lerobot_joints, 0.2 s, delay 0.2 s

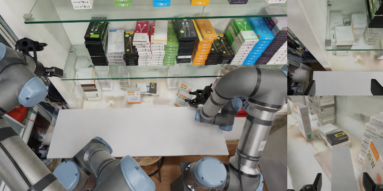R joints -103 -133 -132 29 143 -51, 500 -336 147, 51 71 -49, 82 -58 2, 67. L joints -44 -53 -110 -86 71 41, 370 368 559, 48 2 -87, 1 -100 -2, 88. Camera -114 -28 1127, 54 -1 -84, -3 -100 -1
{"right_j1.pos": -103.3, "right_j2.pos": -132.5, "right_j3.pos": -132.4, "right_j4.pos": 29.4, "right_j5.pos": 143.4, "right_j6.pos": -51.1, "right_grip.pos": 77, "left_j1.pos": -44.0, "left_j2.pos": -52.7, "left_j3.pos": -109.9, "left_j4.pos": -85.6, "left_j5.pos": 70.7, "left_j6.pos": 41.5, "left_grip.pos": 100}

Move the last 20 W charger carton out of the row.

{"right_j1.pos": -96.0, "right_j2.pos": -131.5, "right_j3.pos": -132.7, "right_j4.pos": 37.6, "right_j5.pos": 147.0, "right_j6.pos": -52.1, "right_grip.pos": 75, "left_j1.pos": -44.0, "left_j2.pos": -52.7, "left_j3.pos": -109.9, "left_j4.pos": -85.6, "left_j5.pos": 70.7, "left_j6.pos": 41.5, "left_grip.pos": 100}
